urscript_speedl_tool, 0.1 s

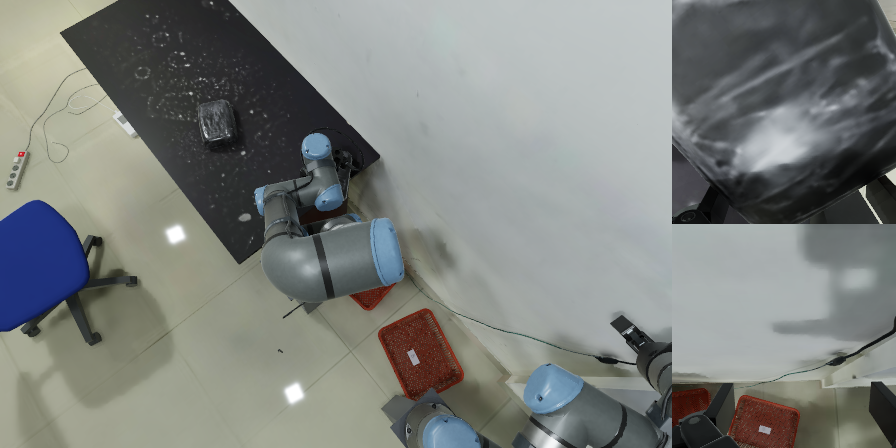R 589 828 53, 36 87 33, 64 3 -77, 88. L -52 1240 552, 0 100 0, 75 0 -66, 87. Camera 1969, 0 94 34, 100 0 0

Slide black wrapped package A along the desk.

speedl(in_tool([0.000, 0.000, 0.000, 0.00, 0.00, 0.00]), a=5) # right
rq_move(0) # right
speedl(in_tool([0.063, 0.092, 0.002, 0.00, -0.01, -0.74]), a=5) # left
rq_move(0) # left
